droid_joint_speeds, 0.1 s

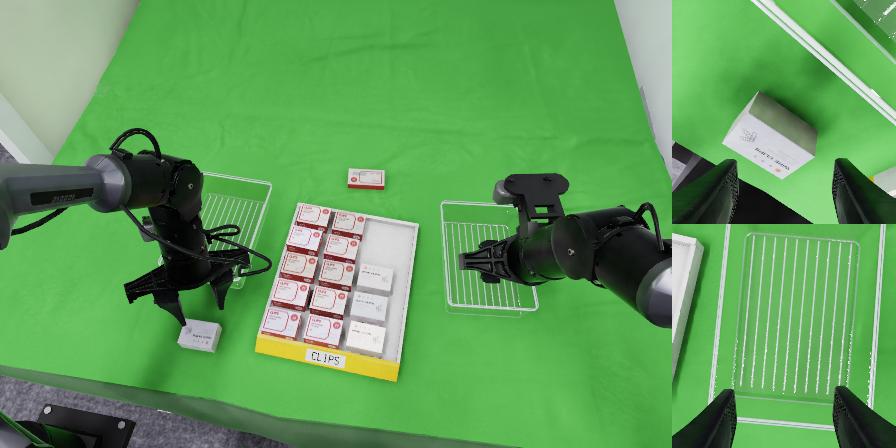R joints 16 89 -48 -4 32 7, 323 -226 126, 36 9 -93, 20 -98 -2, 50. L joints -18 108 -56 -10 62 -52, 219 196 60, -35 -2 -94, 56 -80 -19, 48. Camera 12 -38 689, 51 8 -85, 15 -99 0

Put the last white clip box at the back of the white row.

[0.00, 0.00, 0.00, 0.00, 0.00, 0.00, 0.50, 0.00, 0.00, 0.00, 0.01, 0.03, 1.71, 0.50]
